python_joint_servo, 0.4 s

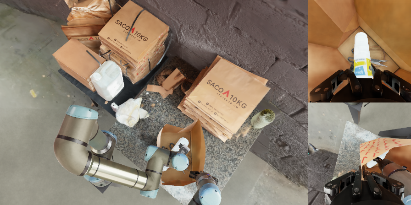R joints 93 -126 127 -110 -84 -18, 316 -125 293, 32 13 -94, -38 92 0, 6. L joints 24 -92 128 -122 -80 -242, 320 35 97, 14 15 -98, -6 -99 -15, 59. Camera 102 -7 1499, 27 22 -94, 63 -78 0
right.servo_j([1.620, -2.197, 2.213, -1.927, -1.459, -0.313])
right.gripper.move(0.006)
left.servo_j([0.420, -1.604, 2.238, -2.127, -1.389, -4.218])
left.gripper.move(0.059)

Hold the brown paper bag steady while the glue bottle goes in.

right.gripper.move(0.000)
left.servo_j([0.420, -1.604, 2.241, -2.128, -1.389, -4.218])
left.gripper.move(0.076)
